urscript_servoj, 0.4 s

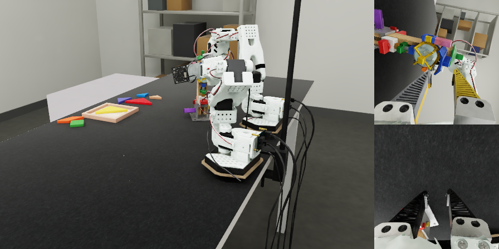R joints 41 21 -15 84 -119, 162 -275 75, 1 1 -100, -96 -28 -1, 17. L joints 52 -57 74 -7 12, 126 -82 173, 53 -83 -17, 22 -6 97, 22. Camera -224 738 340, 42 -84 -35, -89 -45 0
servoj([0.7168, 0.3695, -0.2628, 1.4689, -2.0769]) # right
rq_move(215) # right
servoj([0.9026, -0.9921, 1.2886, -0.1194, 0.2145]) # left
rq_move(204) # left

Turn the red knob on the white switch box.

rq_move(217) # right
servoj([0.8985, -0.2967, 1.3883, -0.9558, 0.0953]) # left
rq_move(206) # left
